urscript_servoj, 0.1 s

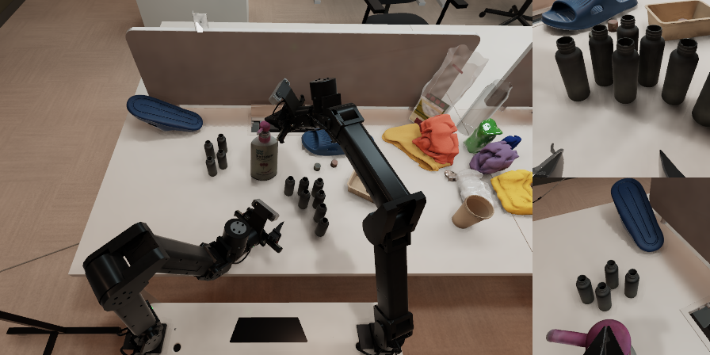R joints 20 125 131 -39 -40 -25, 513 2 278, 37 82 -44, 91 -41 0, 0. L joints -48 98 32 48 -7 0, 301 -17 87, 69 -64 -34, -68 -73 1, 54. Camera -85 21 863, 57 -2 -82, 0 -100 2
servoj([0.3507, 2.1827, 2.2903, -0.6834, -0.6990, -0.4315]) # right
rq_move(255) # right
servoj([-0.8300, 1.7047, 0.5521, 0.8294, -0.1191, 0.0055]) # left
rq_move(99) # left

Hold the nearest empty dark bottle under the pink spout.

servoj([-0.7438, 1.6513, 0.5021, 0.8192, -0.0461, 0.0357]) # left
rq_move(98) # left
